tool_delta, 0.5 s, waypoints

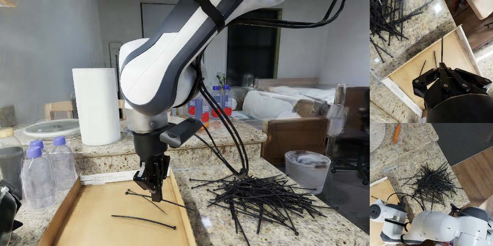R -71 297 465, 6 100 -2, -37 1 -93, 3. Camera 399, 0 25 97, 100 1 0

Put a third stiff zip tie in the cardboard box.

R454539538499502501497
